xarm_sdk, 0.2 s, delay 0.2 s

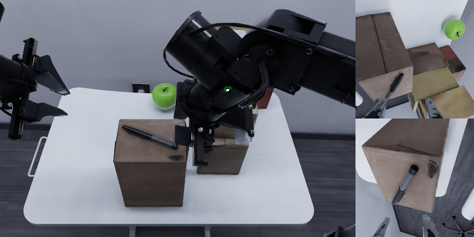R 198 -19 300, 27 36 -89, -96 4 -28, 32. L 247 190 311, 32 -47 -83, 93 1 36, 34. Camera -120 -4 698, 65 -3 -76, -2 -100 2
right.set_servo_cartesian([197.8, -18.7, 299.9, -162.7, 20.8, -85.9])
right.set_gripper_position(306)
left.set_servo_cartesian([246.7, 189.9, 310.6, 156.5, 25.9, 79.7])
left.set_gripper_position(331)

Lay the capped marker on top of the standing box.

right.set_servo_cartesian([196.8, -19.9, 304.8, -161.6, 20.3, -83.6])
right.set_gripper_position(317)
left.set_servo_cartesian([246.8, 187.8, 311.5, 156.2, 26.5, 79.2])
left.set_gripper_position(332)
